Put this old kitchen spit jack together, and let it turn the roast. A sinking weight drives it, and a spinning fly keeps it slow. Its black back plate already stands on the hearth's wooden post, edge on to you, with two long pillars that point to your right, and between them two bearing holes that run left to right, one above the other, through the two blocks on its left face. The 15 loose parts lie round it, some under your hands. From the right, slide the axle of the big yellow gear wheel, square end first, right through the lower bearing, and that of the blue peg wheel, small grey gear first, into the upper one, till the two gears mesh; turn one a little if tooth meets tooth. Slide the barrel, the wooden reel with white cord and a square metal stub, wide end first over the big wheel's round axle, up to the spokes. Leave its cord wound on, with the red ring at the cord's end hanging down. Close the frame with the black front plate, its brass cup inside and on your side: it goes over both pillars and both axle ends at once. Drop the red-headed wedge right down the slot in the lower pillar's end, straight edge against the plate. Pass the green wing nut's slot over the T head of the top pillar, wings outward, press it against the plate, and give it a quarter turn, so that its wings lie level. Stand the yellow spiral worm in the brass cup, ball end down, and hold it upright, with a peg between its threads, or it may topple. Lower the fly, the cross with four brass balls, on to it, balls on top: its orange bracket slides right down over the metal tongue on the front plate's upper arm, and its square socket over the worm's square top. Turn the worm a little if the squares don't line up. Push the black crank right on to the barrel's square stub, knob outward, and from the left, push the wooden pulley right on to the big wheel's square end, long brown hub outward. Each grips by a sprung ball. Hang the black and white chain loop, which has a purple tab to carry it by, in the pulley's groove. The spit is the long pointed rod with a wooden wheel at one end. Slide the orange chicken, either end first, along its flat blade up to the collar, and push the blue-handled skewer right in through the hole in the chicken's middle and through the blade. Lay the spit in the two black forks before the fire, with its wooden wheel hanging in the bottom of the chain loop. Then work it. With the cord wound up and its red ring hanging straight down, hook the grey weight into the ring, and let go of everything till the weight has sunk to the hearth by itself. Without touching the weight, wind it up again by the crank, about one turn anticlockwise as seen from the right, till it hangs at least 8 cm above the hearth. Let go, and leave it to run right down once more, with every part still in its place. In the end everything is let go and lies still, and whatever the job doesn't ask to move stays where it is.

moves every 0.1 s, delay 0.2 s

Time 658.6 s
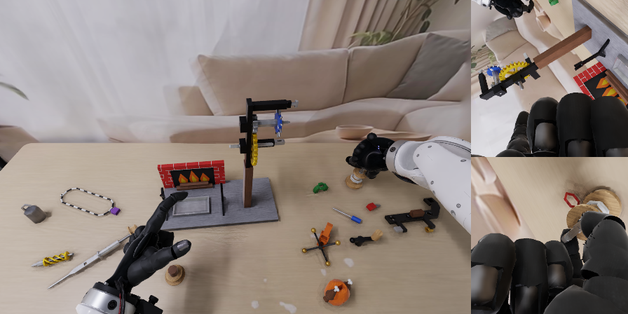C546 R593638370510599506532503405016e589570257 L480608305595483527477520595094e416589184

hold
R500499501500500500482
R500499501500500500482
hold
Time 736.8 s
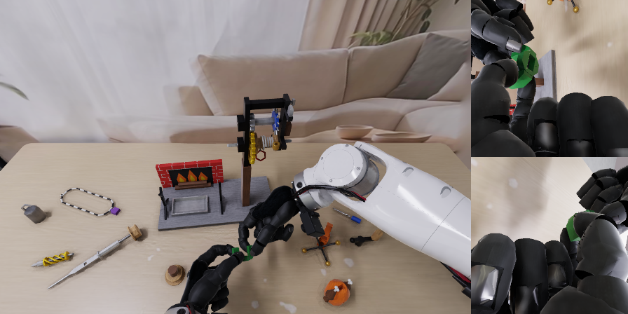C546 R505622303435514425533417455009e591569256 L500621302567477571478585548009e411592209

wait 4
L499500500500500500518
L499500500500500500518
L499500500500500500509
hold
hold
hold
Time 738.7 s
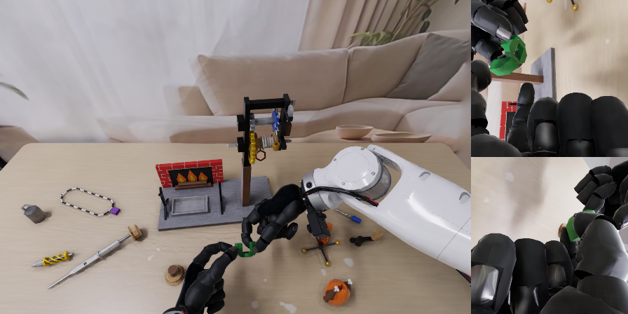C546 R513617306425512435537426444008e599568249 L496623298566477571478585548056e408590208

R544473511515519519496 L507464512522501507505
R544474512515519519496 L517456524526502509500
R542474515515519520496 L521450531529502509500
R540474517514518521496 L520451531529502509500
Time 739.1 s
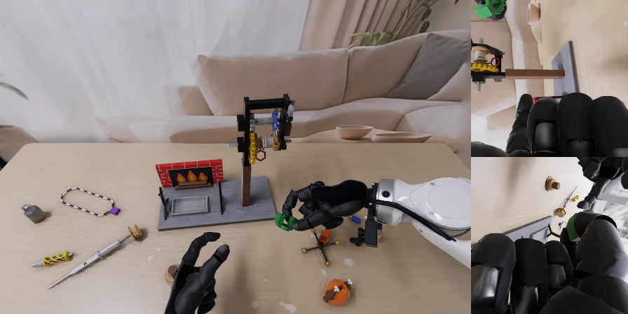C546 R531604313408499461535455418008e612565231 L498609301571465560471563572067e407590210

R535474524513517522496 L520452532529502509500e519507528
R531473530512516523496 L520451532529501510500e520505531
R519471539511513525496 L519452533528501509500
R510470547510510527496 L519450533529502509500
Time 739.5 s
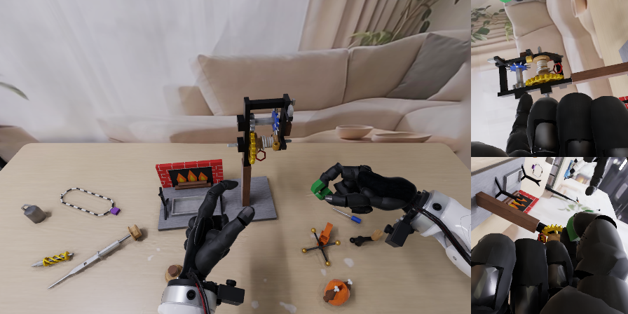C546 R545591322406473481524483404008e611568227 L506589313579454540467523592067e414592222

R499470552509506526496e448538539 L520450533529502510500
R493471554507504524496e439529548 L520449533529501510500
R491471552506504524496 L512470520517500506500
R490473550506504523496 L503491508505500502500
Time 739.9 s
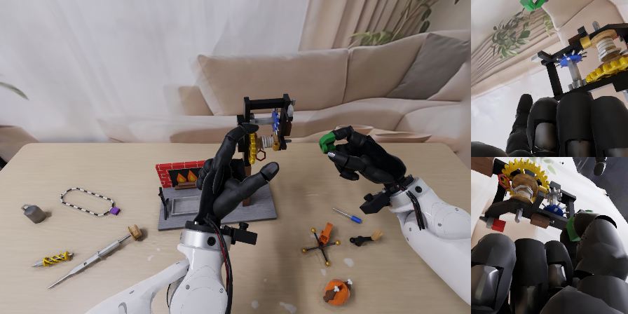C546 R544579342421441484518503402008e594579239 L514568326586453517470479593067e420590236

R482485532504502514496
R475493516502501506496 Le503502498
R486499505 Le503502497
R495500501e493503499
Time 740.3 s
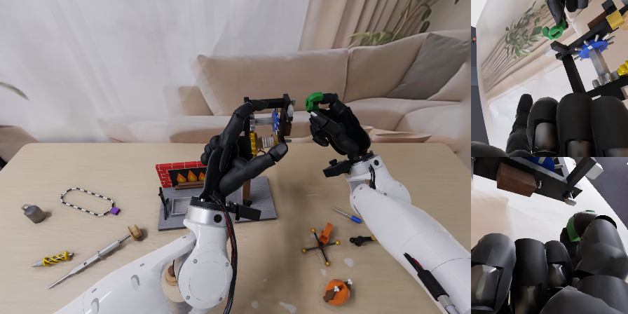C546 R537571355435426482513513402008e575581255 L515566327587454515471474592067e422589241

Re497504497
R502501501
R500502500
hold
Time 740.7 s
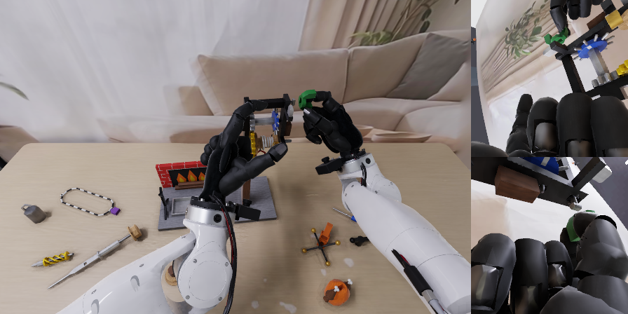C546 R536571355435426481513513402008e572581256 L515566327587454515470475592067e422589241

hold
hold
R498501500492502501496
R497501500485504501496
R492501494491501500496
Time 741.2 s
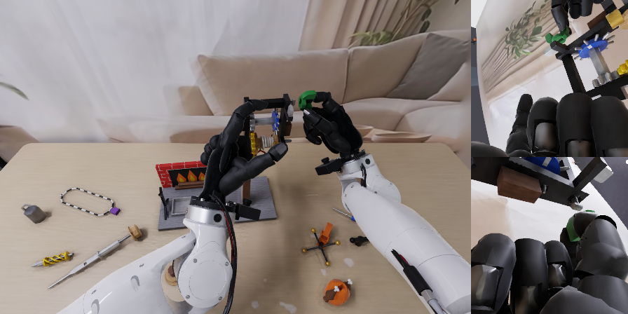C546 R536571357436424487511508401008e574582253 L515566327587454515470475592067e422589241

R489498493
R492499497
R494500499e492505497
R494501499e491505497
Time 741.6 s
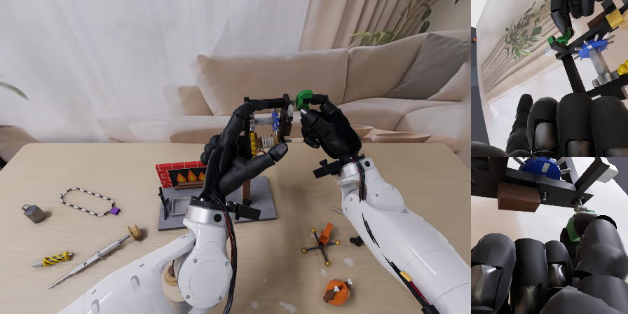C546 R534571355436424494509500400008e578586246 L515566327587454515470475592067e422589240

R497499499
R497500499
R495500499
R494500499
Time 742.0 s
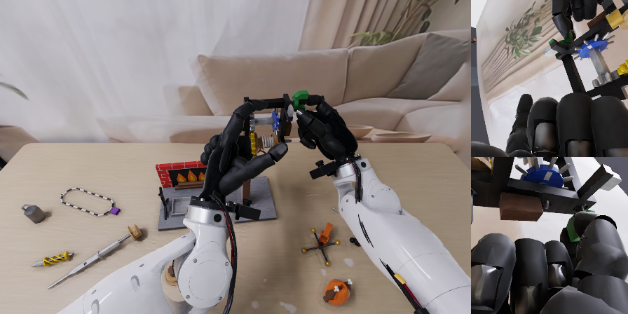C546 R532572355436424494510500400008e576587246 L515566327587454515470475592067e422589240

R494500499
R494500499
R494500499
R496500499e494503498
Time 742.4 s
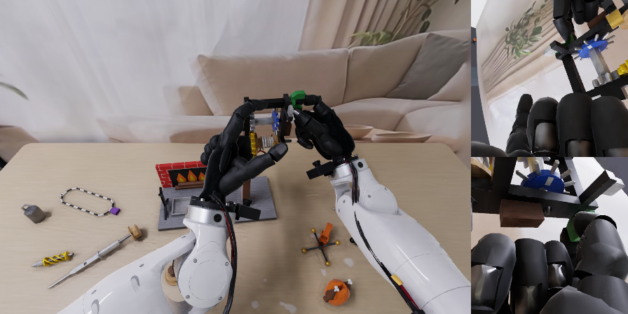C546 R530571355436424494509500400008e575587246 L515566327587454515470475592067e422589240

R498500499e494503498
hold
hold
R498500499
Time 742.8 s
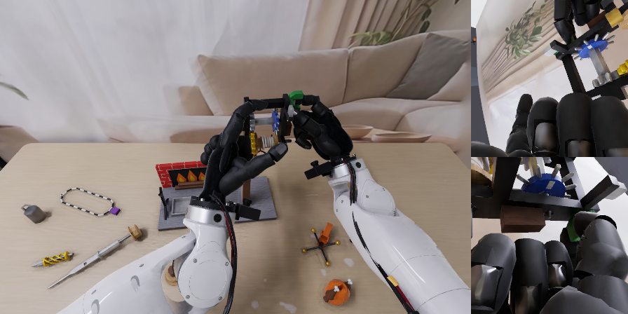C546 R530572355436424494509500400008e574588245 L515566327587454515470475592067e422589240

hold
R499501499493499498497
R500501498486497497497
R500501496483497497497
R500501496482499497497
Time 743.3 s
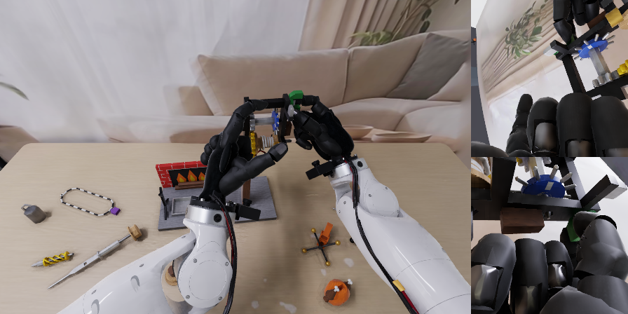C546 R530572355434425501511489401008e578588241 L515566327587454515470475592067e422589240

R500500496482500498497
R500500496482500498497
R500500497483500498497
R500499497483499497497
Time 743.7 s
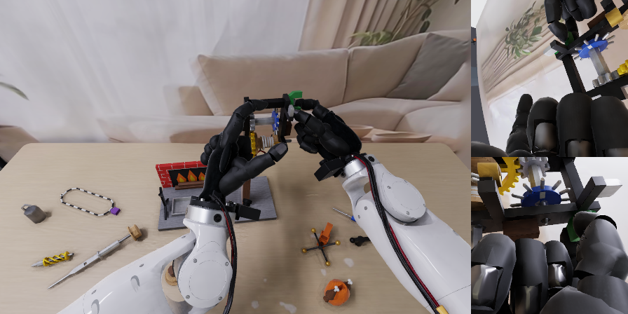C546 R530572354432430520511463408008e587588234 L515566327587454515470475592067e422589240

R500499497482499497497
R500499497482500498497
R500499497483500498497
R500499497483500497497
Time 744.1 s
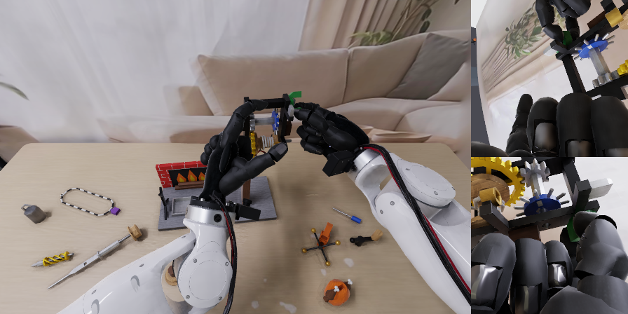C546 R530572353430440537510440421008e593585231 L515566327587454515470475592067e422589240

R500499498482500497497
R500498498482500497497
R501498498483500497497
R501498499483500498497
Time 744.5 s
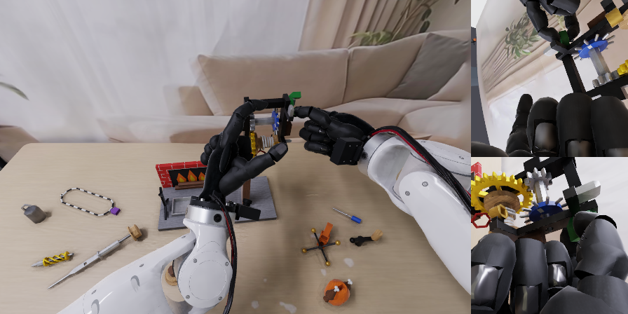C546 R530571352428454552507420440008e594584233 L515566327587454515470475592067e422589240

R501499499482500498497
R501498499482500498497
R501498500482500498497e504485523
R501499500482500498497e520470524
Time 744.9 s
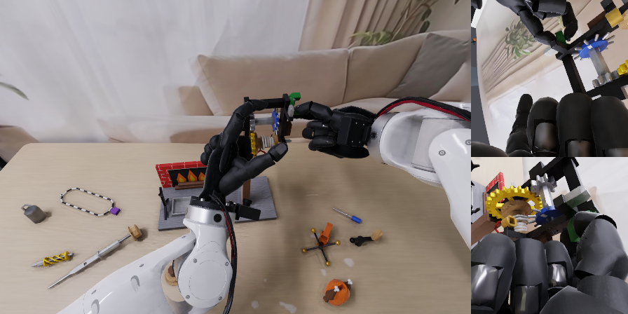C546 R530571352426472561505407463008e593581239 L515566327587454515470475592067e422589240

R501500500483499496497
R501500501483499496497
R501500501482500496497
R501500501482500496497e515457524
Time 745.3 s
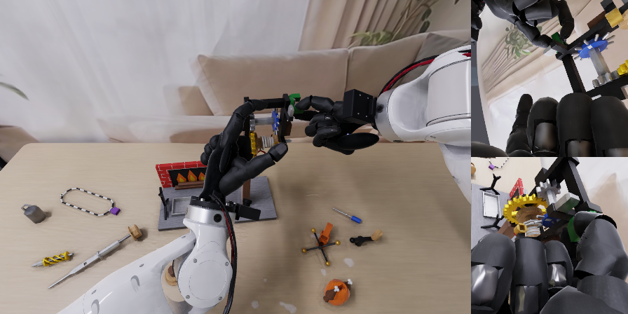C546 R530570351426490566503401489008e596572249 L515566327587454515470475592067e422589240

R501501501490500497497e512470513
R501502501498500498497
R500502500
R501503500
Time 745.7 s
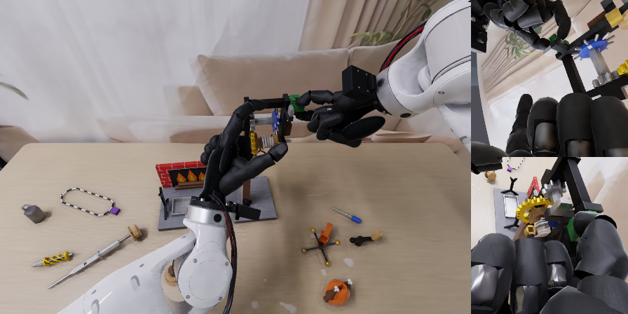C546 R530569351426503567500400504008e599561255 L515566327587454515470475592067e422589240

R501503500
R501502500
R501502500
R501503500
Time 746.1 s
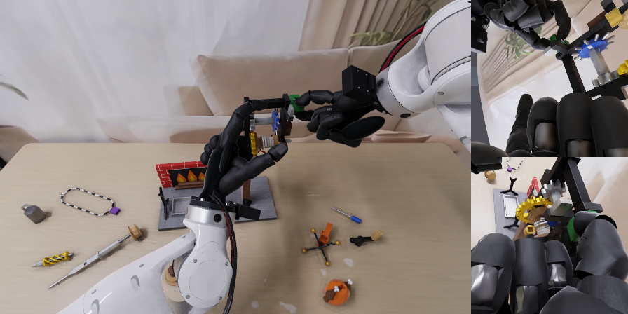C546 R530569351426502567500400503008e599561255 L515566327587454515471475592067e422589240

R500502500
R500501502501499500497
R500500503503498500497
R501500502e504495499
Re505493499
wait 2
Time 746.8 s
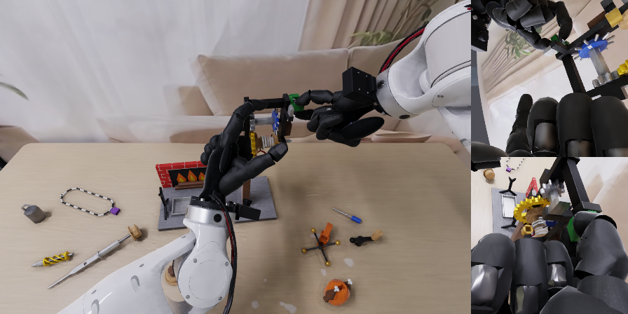C546 R530569352424501565500400501008e600561255 L515566327587454515471475592067e422589240

hold
R500500501
R500499502
Re505491501
Re505492500
hold
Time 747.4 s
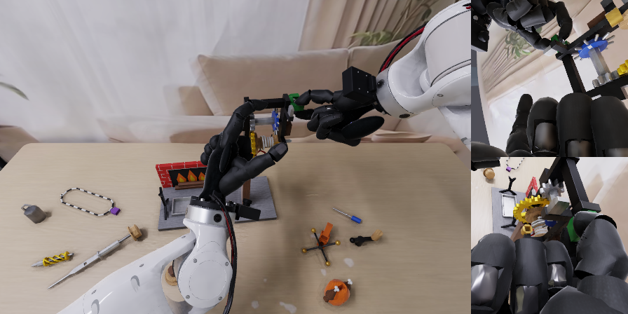C546 R530569352424501565500400501008e600560255 L515566327587454515471475592068e422589240

hold
hold
R500499500500500500526
R500500500500500500526
R500500500500500500513
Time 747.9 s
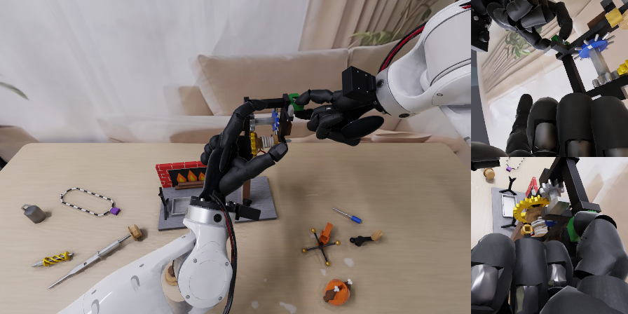C546 R530569352424501565500400501013e601559255 L515566327587454515471475592068e422589240

hold
hold
hold
hold
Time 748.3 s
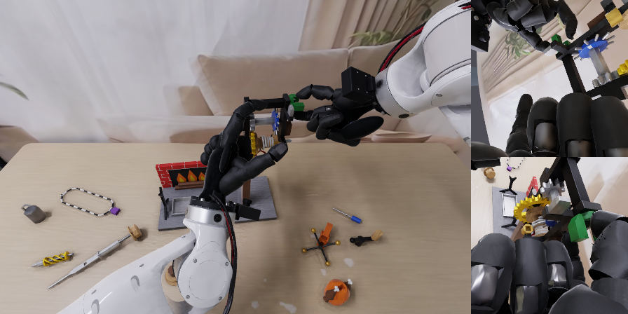C546 R530569352424501565500400501026e602558254 L515566327587454515471475592068e420589239

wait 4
R510499491500500500510 L478513497496499507464
R520499482500500500510 L456526494493497515464
R528509486506501497505 L444531492492496518488
R530518492511501494500e524494469 L446529490492497518500
R528533502516501490500e521496470 L446529490492498518500
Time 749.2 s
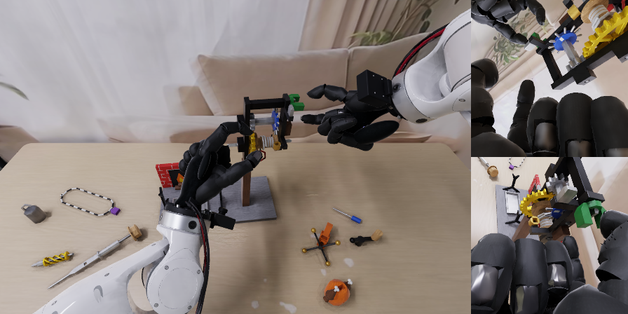C546 R538570349425500566498400497035e607558248 L501575326593471521472477593032e407584234

R529542512521502486500 L446529490492498518500
R522552505518499485500 L446529491492497518500e462467474
R522555499514497484500 L447530491492497518500e468466475
R519555489509493484500 L446530491492497518500
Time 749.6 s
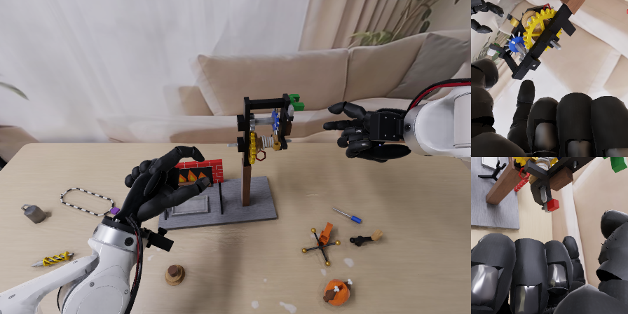C546 R551584353426494567479408468035e613558238 L479588322596499526474482595032e388571225

R518556481505491483500 L446530491492497518500
R516553474502490483500 L446530491492497518500
R513552470499489484500 L447531491491497518500
R512550469498489483500 L447531491491497519500
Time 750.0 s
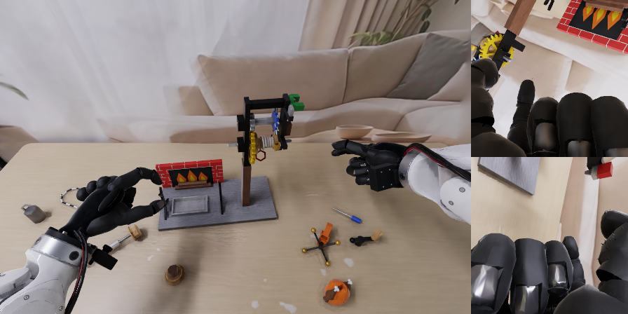C546 R558604347418506557462420454035e616557231 L457600318592527529474486596032e378556217

R511550468497489483500 L446531491492497519500
R510549467497489484500 L446531491492497518500
R511549467497489484500 L445532491491497518500
R511549467497489483500 L445532492491497519500
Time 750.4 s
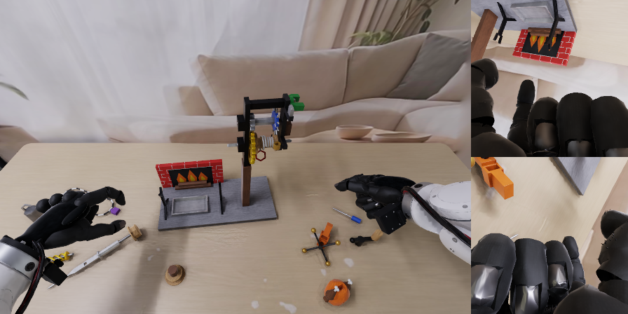C546 R563624335414528543451430448035e618555228 L435613315580554527473491596032e373544214

R511548467498489483500 L445532492492497519500
R506529480498493491500 L445531491492497518500
R502511492498498498500 L444532491492496518500
L445532492492496518500
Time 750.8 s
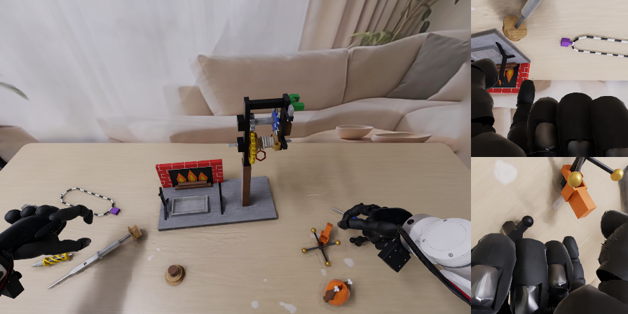C546 R567641323417547529446439442036e619555227 L413626311562576522472495596032e372538213

L445532491491497518500
L446531492491497518500
L446530493492497518500
L468517496496498510500
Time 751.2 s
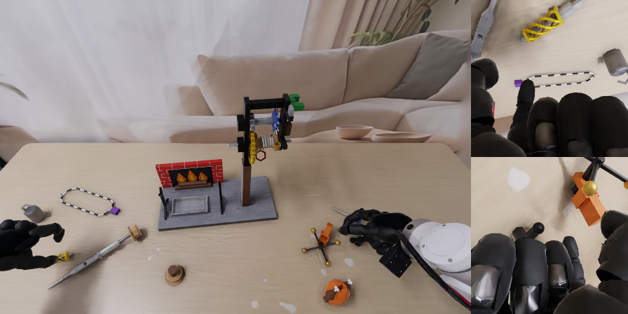C546 R567641323417547529446439442036e619555227 L390639308538592513469500595032e372538213

L490505499499498503500
hold
hold
hold
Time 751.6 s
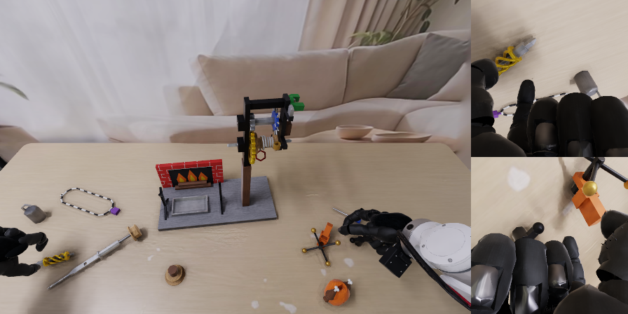C546 R567641323417547529446439442036e619555227 L382644306529595510466500594032e372540213

hold
R497501502 L502502501
R495502503 L502505501500499500500
R496502502 L501506501
R497503502 L500506501499498500500
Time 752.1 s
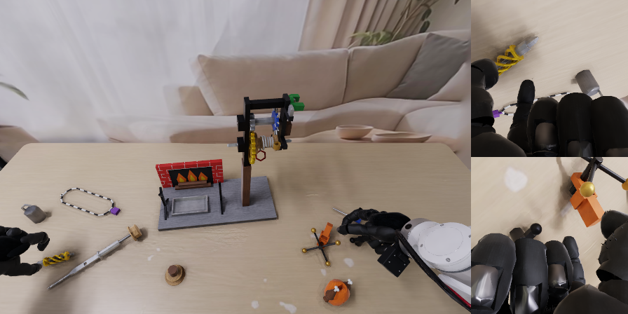C546 R565641324416547529446439442036e618556227 L383645307529595510466500594032e373541213

R496504503 L501506501499497500500
R497504502 L501505501
R497504502 L501505501
R497504502501500499500 L500506501500498500500
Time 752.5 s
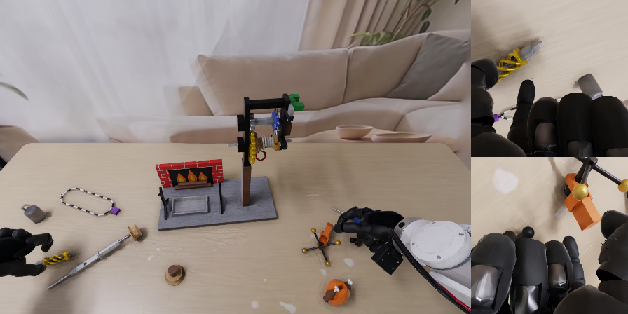C546 R564642325416546529446439442036e617558228 L384647307529595510464501593032e373543214

R496504501 L501505501
R496505501 L501506501
R495505501 L500507501500499500500
R496504501 L500506500
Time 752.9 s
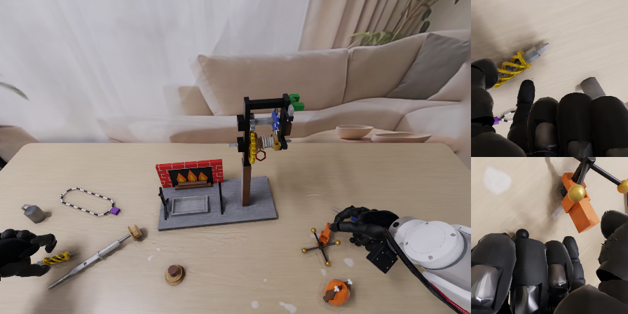C546 R562643326417547530446440441036e616559229 L385649308529595511462501593032e374546214

R497504501 L501505500
R496504501 L501506501
R496504501 L500506501
R496504501 L500505501
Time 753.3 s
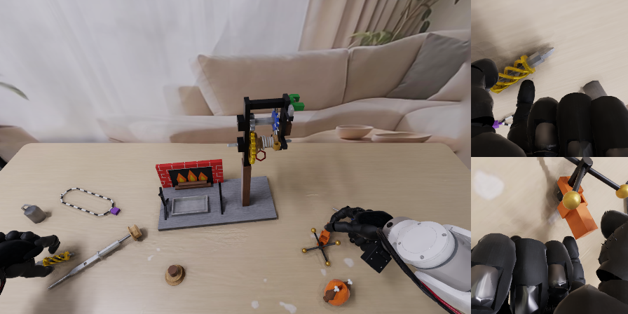C546 R560644327417547530446440441036e615561230 L386651308529595511462501592032e374548215

R496505501 L500506501
R497504501 L501505500
R499502500 L500503500
hold
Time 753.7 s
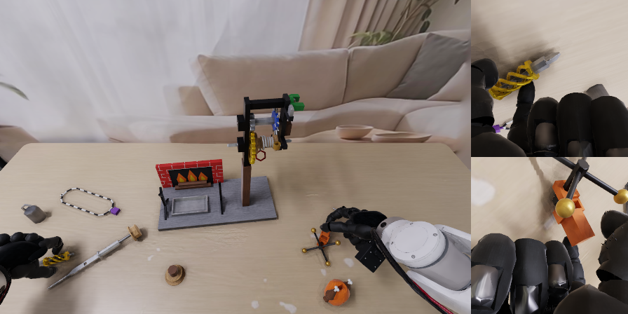C546 R558645328416546529446440441036e614562231 L386654308529595511462501592032e375550215

hold
hold
hold
R501501500500500500463 L499500500500499500467
R501501500500500500463 L499500500500500500467
